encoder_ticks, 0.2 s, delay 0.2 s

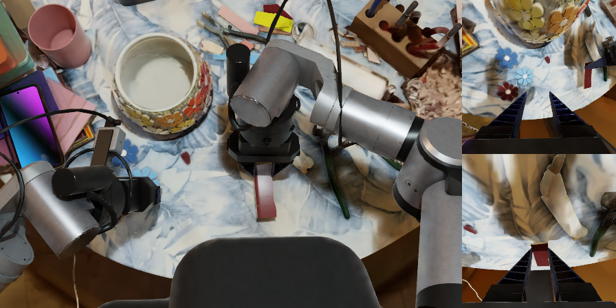R joints -67 -28 66 -76 -80 89 -28, 280 -60 41, -28 1 -96, -3 -100 0, 33. L joints -6 47 -20 -138 47 88 42, 246 152 93, 21 -30 -93, -6 -95 30, 50. Camera 145 3 1107, 16 0 -99, -2 -100 0
1289,1734,2803,1179,1141,3062,1734,33,1982,2580,1819,475,2582,3045,2528,50

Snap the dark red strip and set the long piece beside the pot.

1356,1634,2792,1024,1141,2997,1951,0,1963,2527,1765,486,2562,3056,2500,37
